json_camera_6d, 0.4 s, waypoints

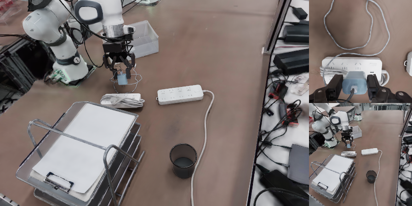R -150 -123 946, 8 85 53, 99 -3 -10, 42. Camera 732, -11 -66 -74
{"arm": {"position": [-0.150, -0.123, 0.946], "rotation": [0.071, -0.532, 0.844, 0.995, -0.027, -0.100], "gripper": 0.042}}

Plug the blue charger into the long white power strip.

{"arm": {"position": [-0.150, -0.123, 0.947], "rotation": [0.072, -0.532, 0.844, 0.995, -0.025, -0.100], "gripper": 0.002}}
